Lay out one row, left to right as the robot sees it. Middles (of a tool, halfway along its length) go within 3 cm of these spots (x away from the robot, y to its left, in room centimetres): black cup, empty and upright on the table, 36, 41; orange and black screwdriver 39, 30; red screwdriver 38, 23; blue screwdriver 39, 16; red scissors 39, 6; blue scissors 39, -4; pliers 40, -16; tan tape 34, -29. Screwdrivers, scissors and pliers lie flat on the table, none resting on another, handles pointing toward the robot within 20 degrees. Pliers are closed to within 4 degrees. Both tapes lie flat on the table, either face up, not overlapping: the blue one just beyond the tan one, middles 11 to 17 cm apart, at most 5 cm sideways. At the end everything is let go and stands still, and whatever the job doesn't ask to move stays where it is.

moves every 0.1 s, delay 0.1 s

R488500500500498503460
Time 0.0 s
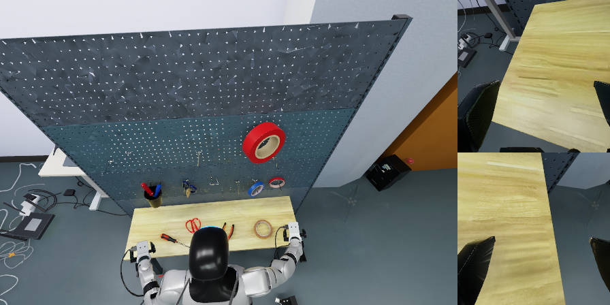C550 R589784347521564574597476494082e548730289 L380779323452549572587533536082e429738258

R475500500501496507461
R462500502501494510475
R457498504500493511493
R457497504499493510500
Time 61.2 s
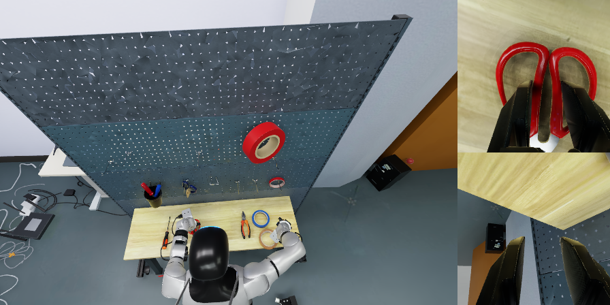C550 R570772355534581547430488571030e557701303 L441795354493596528593497536025e441732305

L506495502495523500490
L504497499495523501490
L502498499496523501490
L503497500497523500490
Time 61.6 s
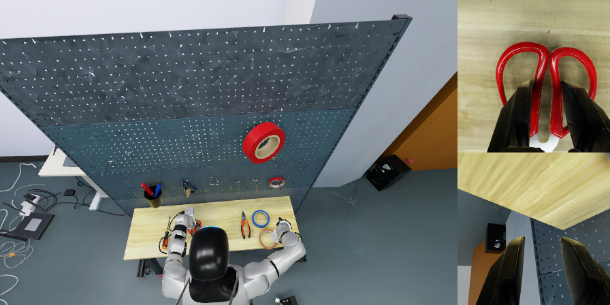C550 R570772355534581547430488571030e557701303 L442794353501598522599497510025e440728309

L502496501497524500490
L503496502498524500490
L502495503499524500490
L500496502500524500490
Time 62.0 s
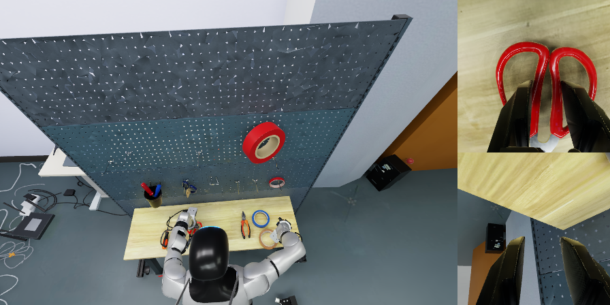C550 R570772355534581547430488571030e557701303 L443794352508598516598495482025e441724312

L501495503500524500490
L502495504501524500490
L502494504502524500490
L504495504503525499490
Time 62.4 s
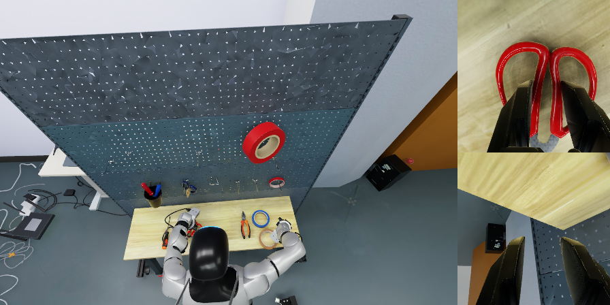C550 R570772355534581547430488571030e557701303 L442794352513599510589493455025e441723313

L506494504503525499490
L506495503503525499490
L505495502503524499490
L505496502504525499490
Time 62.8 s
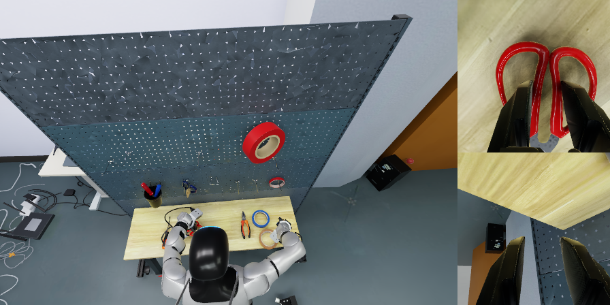C550 R570772355534581547430488571030e557701303 L443793351517598507573492432025e439724312

L506495503504525499490
L506495503505525499490
L506495503505524499490
L507495502505524499490
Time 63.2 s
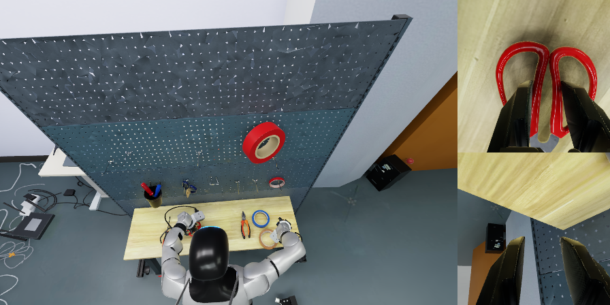C550 R570772355534581547430488571030e557701303 L444793351519598504550494413025e437724311

L508495502505524500490
L507495502506524500490
L506495502506524500490
L507495502506524500490
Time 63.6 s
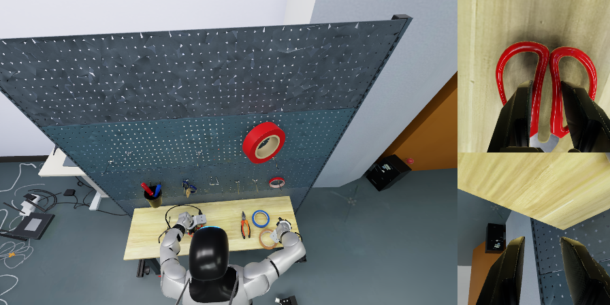C550 R570772355534581547430488571030e557701303 L446793350520598502523497403025e435724310

L507494502506524500490
L508495502506524500490
L507495502506524501490
L507495501506524501490
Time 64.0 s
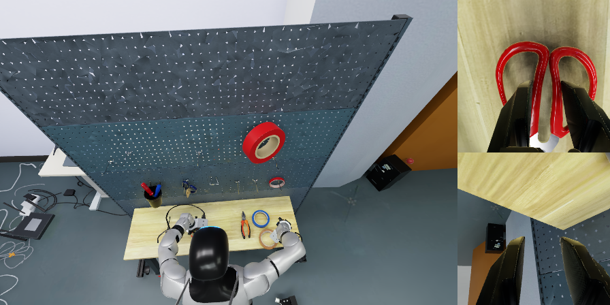C550 R570772355534581547430488571030e557701303 L448793350519598501494502400025e433724310

L507494502507524501490
L508493503507524501490
L509493504507523502490
L509492505507523502490
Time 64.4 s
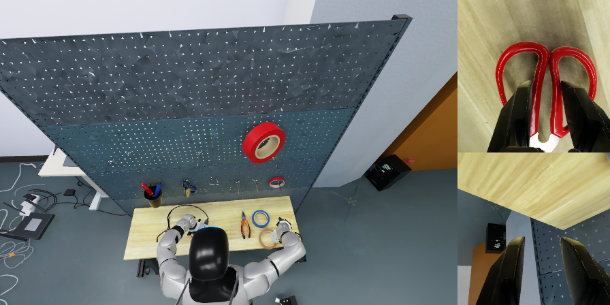C550 R570772355534581547430488571030e557701303 L450793348516599499465505406025e432723310

L508493505507523502490
L508493504507523502490
L508493503507523503490
L509493503506523503490
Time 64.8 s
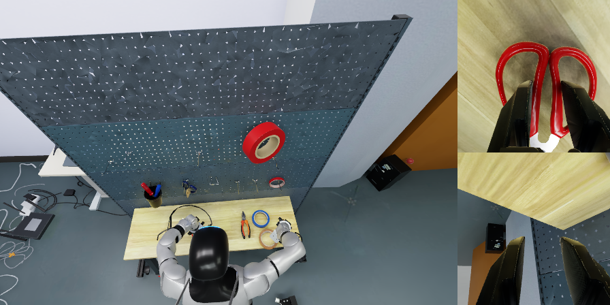C550 R570772355534581547430488571030e557701303 L453793347512599500440507420025e432722310

L509493504506523503490
L509494503505523503490
L510494503505523504490
L510494503505523504490
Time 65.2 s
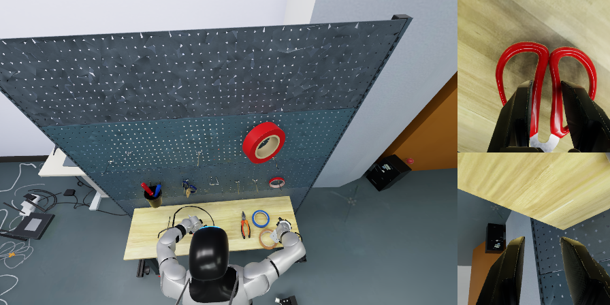C550 R570772355534581547431488571030e557701303 L455792345506600502420506440025e432721311

L510494503505523504490
L510493502504523504490
L511493502504523504490
L511494502503523505490
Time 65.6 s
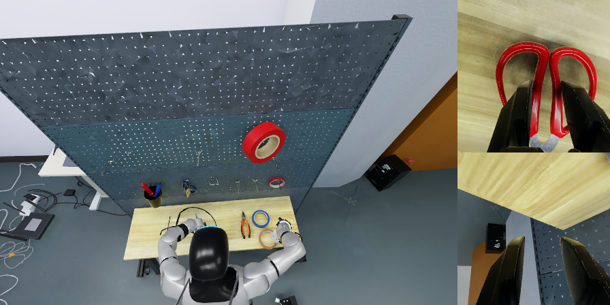C550 R570772355534581547431488571030e557701303 L458792344500600504406501465025e434720313

L510494502503523505490
L509498503503520504490
L507502503503518504490
L506502505502511502490
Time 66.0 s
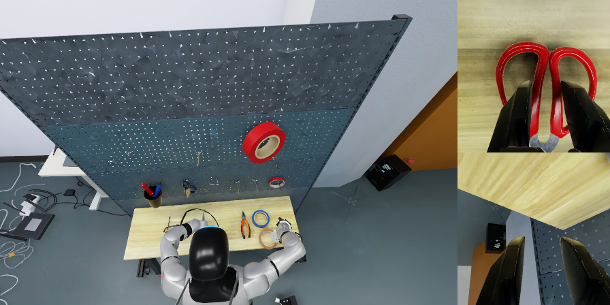C550 R570772355534581547431488571030e557701303 L461793342494600506400495492025e436720314

L502501508502504500490
L502502508
L503503508
L503505507
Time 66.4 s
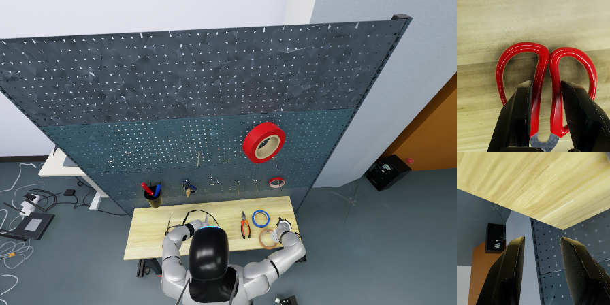C550 R570772355534581547431488571030e557701303 L462795341493600506400493500025e439720314

L502506506
L502505505
L502502504
L503500503
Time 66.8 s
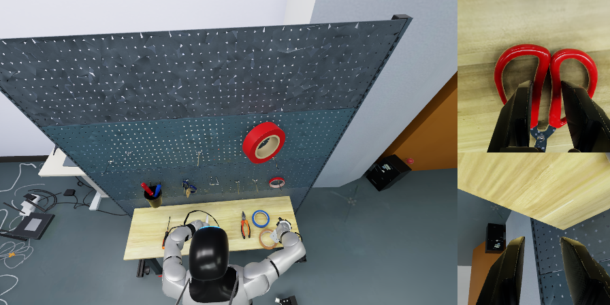C550 R570772355534581547431488571030e557701303 L462797342493600507400493500025e441721314

L503499503
L503499503
L503499503
L503498503
L503498503
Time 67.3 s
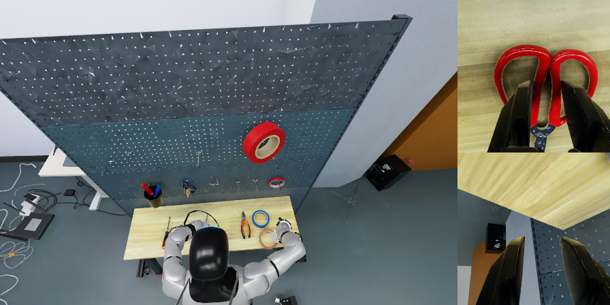C550 R570772355534581547431488571030e557701303 L462797342493600507400493500025e441722314

L503498503
L502499502
L501499501
L501499501
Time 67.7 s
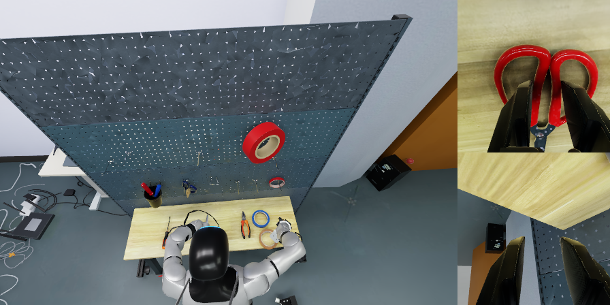C550 R570772355534581547431488571030e557701303 L463797343494600507400495499025e441722314

hold
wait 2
L499499501500500501515
L499499501500500501515
L500499501500500501512
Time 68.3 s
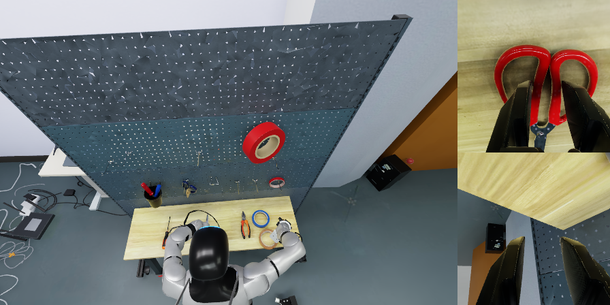C550 R570772355534581547431488571030e557701303 L463797343495600508400495499031e441722314

hold
hold
hold
hold
